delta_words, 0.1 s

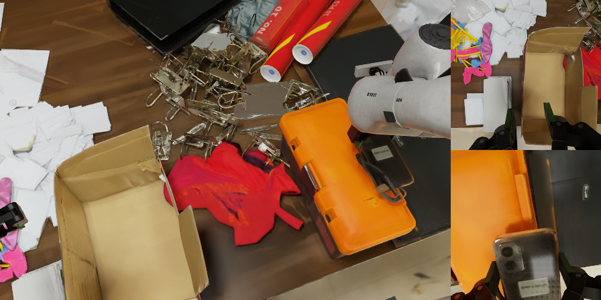R 340 833 460, 0 100 0, 96 0 27, 80. L -339 612 181, -7 92 38, 87 -13 48, 44. Camera 1049, 0 89 46, 100 0 0

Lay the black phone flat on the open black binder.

R right 28 down 6 away 5 tipaway 0 close 19 L right 27 down 14 away 11 tipnear 1 ccw 2 tipright 3 close 15
